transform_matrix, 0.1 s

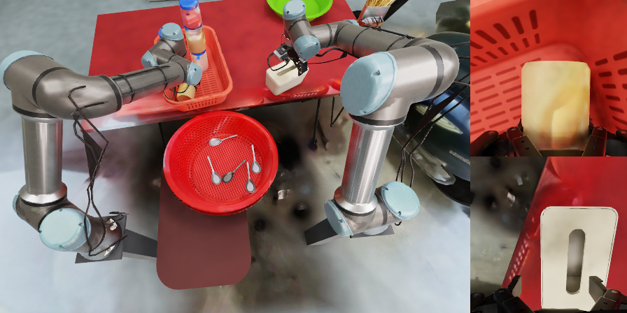R 656 -324 124, 12 -23 -97, 89 45 0, 88. L 664 175 38, 3 0 -100, 16 99 0, 71. Camera -154 3 928, 44 -2 -90, -8 -100 -1
right matrix: -0.439 0.891 0.119 0.656 0.861 0.455 -0.227 -0.324 -0.257 0.002 -0.967 0.124; gripper: 0.088
left matrix: -0.987 0.159 0.025 0.664 0.159 0.987 -0.003 0.175 -0.026 0.001 -1.000 0.038; gripper: 0.071

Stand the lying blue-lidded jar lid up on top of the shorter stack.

right matrix: -0.439 0.890 0.119 0.656 0.861 0.455 -0.227 -0.324 -0.256 0.002 -0.967 0.124
left matrix: -0.985 0.168 0.047 0.667 0.168 0.986 -0.011 0.174 -0.049 -0.003 -0.999 0.043; gripper: 0.031
